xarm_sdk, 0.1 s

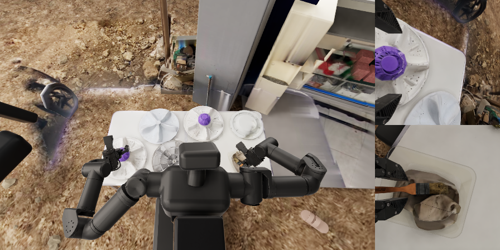R 238 -364 55, 0 0 -100, 60 -80 0, 35. L 300 482 169, 62 17 -77, 26 -96 0, 108. Camera -171 41 1383, 48 0 -88, 3 -100 2
right.set_servo_cartesian([237.8, -363.6, 55.4, 179.9, 0.1, 36.6])
right.set_gripper_position(275)
left.set_servo_cartesian([300.4, 482.5, 168.5, -179.8, -40.1, 15.1])
left.set_gripper_position(850)

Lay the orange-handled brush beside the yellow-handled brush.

right.set_servo_cartesian([235.5, -362.9, 54.6, 180.2, 0.2, 36.5])
right.set_gripper_position(269)
left.set_servo_cartesian([300.5, 482.8, 168.7, -179.8, -40.1, 15.1])
left.set_gripper_position(846)
